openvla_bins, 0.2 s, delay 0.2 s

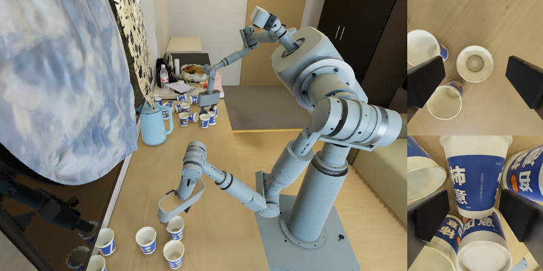R 20 -146 1571, -11 78 62, 86 -24 46, 66. L -101 285 793, -23 63 74, 74 -38 55, 83. Camera 813, 0 -83 -57

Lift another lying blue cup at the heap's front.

128 131 130 128 128 128 186 128 128 128 128 128 128 241
